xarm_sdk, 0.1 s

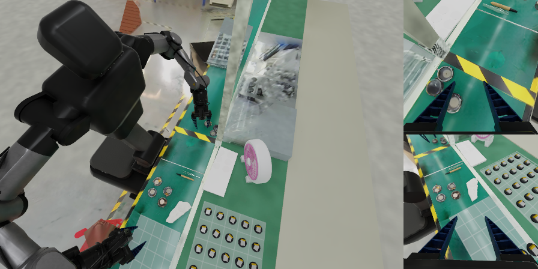R 284 -436 145, 32 56 -77, 87 -50 0, 65. L 320 221 50, 27 -51 -82, -88 -47 0, 65. Camera 526 -336 962, -18 47 -86, 94 35 0
right.set_servo_cartesian([283.8, -436.4, 144.8, -180.0, -40.0, 60.0])
right.set_gripper_position(548)
left.set_servo_cartesian([319.6, 221.3, 49.9, -179.9, -35.1, -62.2])
left.set_gripper_position(546)

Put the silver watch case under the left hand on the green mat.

right.set_servo_cartesian([283.7, -436.3, 144.6, -179.9, -40.0, 59.9])
right.set_gripper_position(558)
left.set_servo_cartesian([331.6, 263.6, 47.9, -179.9, -35.1, -60.2])
left.set_gripper_position(551)
